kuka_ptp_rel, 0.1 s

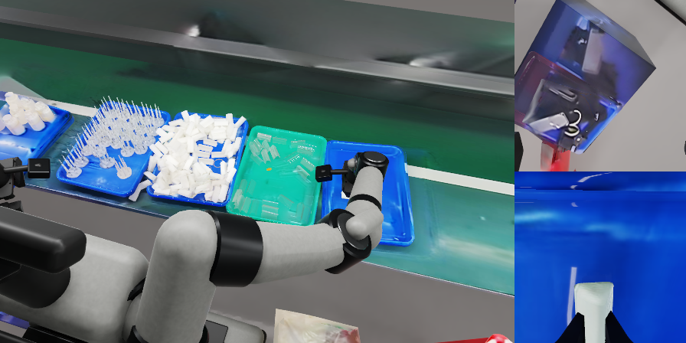R joints -41 40 -38 -53 -33 -14 -67, 504 -391 30, 0 -1 -100, 99 15 0, 10. L joints -91 110 -108 -131 14 41 -48, 176 371 187, 0 -1 -100, -82 -57 0, 89. Camera -69 -275 932, 53 15 -83, 27 -96 0

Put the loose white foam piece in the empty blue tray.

R: PTP_REL {A1 -0.14, A2 0.10, A3 -0.15, A4 -0.17, A5 0.01, A6 0.23, A7 -0.02}
R: GRIP(3.2)
